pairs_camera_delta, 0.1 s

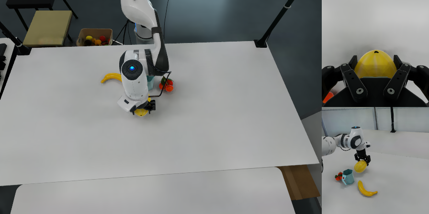R -96 27 875, -1 44 90, -100 6 -4, 76. Camera 856, 2 -43 -90

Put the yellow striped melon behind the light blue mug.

position x=+9 y=+7 z=+11 rotation rx=+0.3 ry=-0.1 rz=+1.1 grip=-41
